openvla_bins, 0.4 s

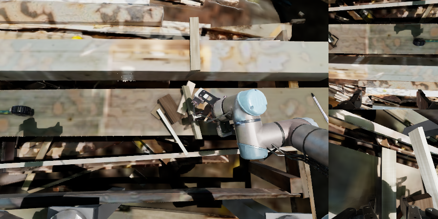R 126 30 851, -41 16 90, -88 19 -43, 44. L -392 -30 396, 3 -27 96, -100 0 3, 88. Camera 1548, -1 -23 -97

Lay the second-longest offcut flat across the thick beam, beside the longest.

128 128 128 127 128 128 10 128 128 128 128 128 128 255
